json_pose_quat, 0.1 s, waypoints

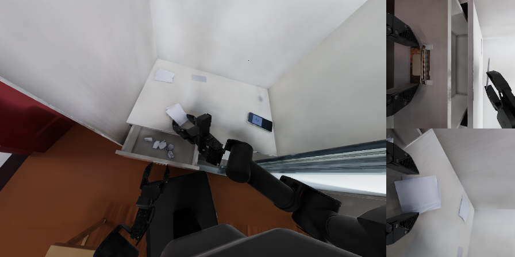R 406 -20 45, 82 39 -43, 39 -92 -9, 75. L 211 108 -91, 91 -32 -27, -33 -94 0, 74. Camera 156 46 531, 36 -22 -91, -16 -97 17
{"right": {"position": [0.406, -0.020, 0.045], "rotation": [0.143, -0.834, -0.143, -0.514], "gripper": 0.075}, "left": {"position": [0.211, 0.108, -0.091], "rotation": [0.101, 0.785, -0.133, 0.596], "gripper": 0.074}}

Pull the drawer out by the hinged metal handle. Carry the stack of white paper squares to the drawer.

{"right": {"position": [0.422, -0.025, 0.041], "rotation": [0.125, -0.828, -0.168, -0.521], "gripper": 0.035}, "left": {"position": [0.212, 0.108, -0.090], "rotation": [0.102, 0.783, -0.132, 0.599], "gripper": 0.033}}
